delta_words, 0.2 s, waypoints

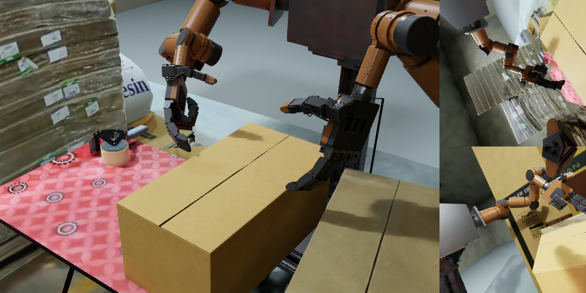R -32 598 1343, 91 -19 -36, -4 -92 39, 150, tips -93 -45 167, -185 -207 111, -161 -230 107, -37 -90 43, -19 -109 36. L 178 557 1094, -80 2 60, 15 97 17, 151, tips -96 46 167, -186 209 111, -161 232 107, -37 91 42, -18 109 35. Base. Camera 946, 0 49 87, 100 0 0

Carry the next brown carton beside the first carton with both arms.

R left 8 up 23 away 8 tipaway 0t499499500i500500500m500500500r500500499l499500499 L left 6 up 25 away 8 tipaway 0t500500500i500500499m500500500r500500500l500500499 B500500501
